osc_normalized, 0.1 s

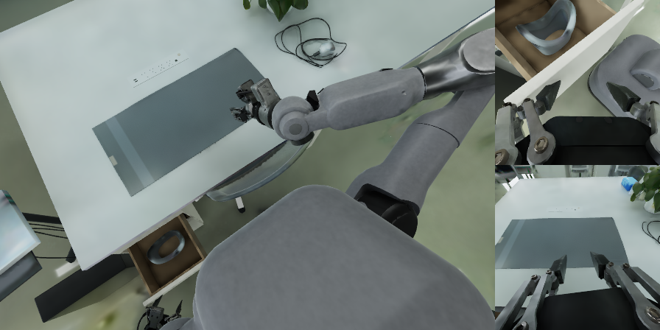R 472 -196 217, 71 7 -70, 14 -99 4, 48. L 98 398 -232, 40 -48 -78, -71 -70 6, 87. Camera 96 19 915, 26 -17 -95, -56 -83 0

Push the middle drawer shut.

[0.000, 0.000, 0.000, 0.000, 0.000, 0.000, -0.10, 0.077, -0.001, 0.000, -0.006, -0.017, 0.010, -1.00]
